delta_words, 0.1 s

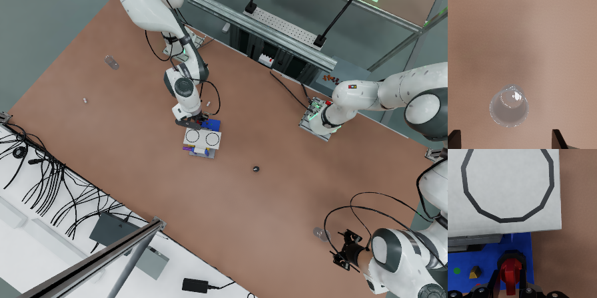R -153 886 341, -2 100 2, -97 -2 25, 23. L 504 820 -276, 0 100 0, -52 0 -86, 89. Camera 971, 0 98 19, 100 1 0

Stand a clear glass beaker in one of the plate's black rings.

R left 1 down 1 away 2 tipaway 0 close 1 L right 0 open 1
